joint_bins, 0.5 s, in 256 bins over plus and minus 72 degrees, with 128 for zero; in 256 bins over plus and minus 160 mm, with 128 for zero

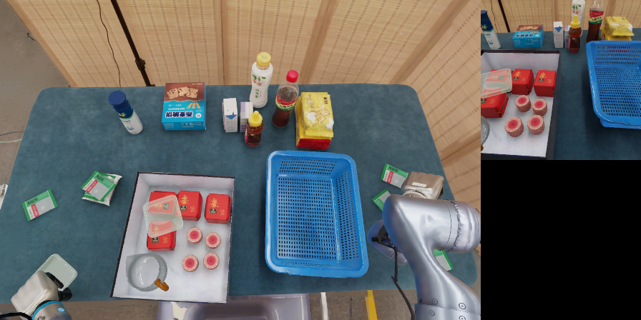R joints 74 -81 -41 -86 29 56 -28, 363 -555 70, -11 -13 -99, 83 -55 -2, 54, tips -20 85 121, -36 131 136, -34 80 85, -48 80 71, -62 79 58. L joints -54 -89 13 -114 -19 100 6, 253 417 23, 9 -10 -99, 66 75 -2, 7, tips -9 95 107, 8 109 137, 19 78 94, 34 77 79, 51 79 68. Camera 199 -22 831, 41 -7 -91, -12 -99 2

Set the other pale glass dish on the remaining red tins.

128 128 128 128 128 128 128 144 128 128 128 128 128 128 128 128 128 128 128 128 128 128 128 114 147 119 105 118 130 134 0 128 128 128 128 128 128 128 128 128 128 128 128 128 128 128
